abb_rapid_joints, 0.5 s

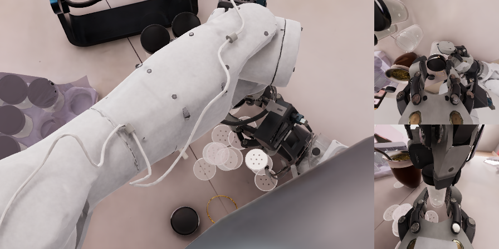R joints -108 -60 60 -91 -74 7 -32, 327 -137 47, 91 41 -7, 41 -91 1, 42. L joints 7 -105 13 -63 -3 38 -69, 324 -136 101, 0 0 -100, -65 -76 0, 45. Camera 197 17 978, 13 -8 -99, -49 -87 0
T_ROB_R: MoveAbsJ [-107.6,-60.1,60.5,-90.5,-73.7,7.2,-31.8], vmax, fine, tool0;
T_ROB_R: g_MoveTo 41.7;
T_ROB_L: MoveAbsJ [6.9,-105.0,12.9,-63.3,-3.4,37.7,-69.3], vmax, fine, tool0;
T_ROB_L: g_MoveTo 45.0;

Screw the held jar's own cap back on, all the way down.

T_ROB_R: MoveAbsJ [-107.5,-60.1,60.5,-90.5,-73.6,7.1,-31.8], vmax, fine, tool0;
T_ROB_R: g_MoveTo 26.1;
T_ROB_L: MoveAbsJ [8.0,-105.5,13.5,-62.1,-3.1,37.3,-68.7], vmax, fine, tool0;
T_ROB_L: g_MoveTo 30.0;
